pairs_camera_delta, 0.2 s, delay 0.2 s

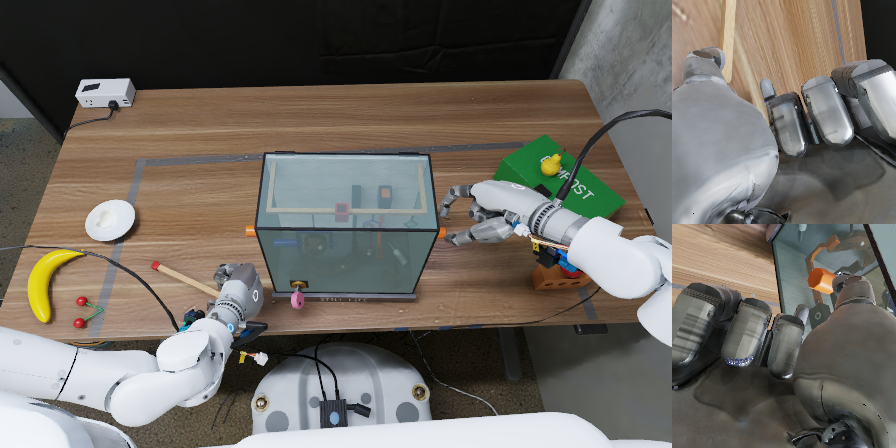R 196 4 741, -42 46 78, -1 86 -51, 36, tips -63 -142 230, -62 -188 231, -28 -145 132, -7 -147 129, 13 -153 122. L -232 137 857, -73 -14 67, 57 -66 48, 45, tips -70 141 219, -71 197 220, -33 152 123, -12 153 120, 8 160 113. Camera 868, 0 -51 -86

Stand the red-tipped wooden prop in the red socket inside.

R: position x=+0 y=+0 z=+0 grip=-1 | L: position x=-7 y=+11 z=+15 rotation rx=+1.9 ry=-0.8 rz=-4.9 grip=+3 thumb thumb_x=+0 thumb_y=+0 thumb_z=+0 index index_x=+0 index_y=+0 index_z=+0
